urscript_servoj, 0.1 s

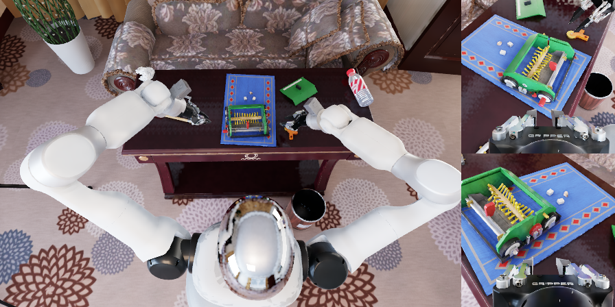R joints -119 -38 75 97 88 -26 -19, 597 -157 73, 45 47 -76, 80 -59 11, 36. L joints 88 56 -44 -101 -105 19 37, 517 164 171, 31 -49 -82, -85 -53 0, 23. Camera -84 43 1054, 46 2 -89, 6 -100 1
servoj([-2.0740, -0.6565, 1.3035, 1.6981, 1.5335, -0.4488, -0.3230]) # right
rq_move(165) # right
servoj([1.5394, 0.9699, -0.7608, -1.7676, -1.8286, 0.3304, 0.6403]) # left
rq_move(197) # left

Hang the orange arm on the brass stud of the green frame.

servoj([-2.0538, -0.6276, 1.3121, 1.7934, 1.6954, -0.5377, -0.1077]) # right
rq_move(166) # right
rq_move(196) # left
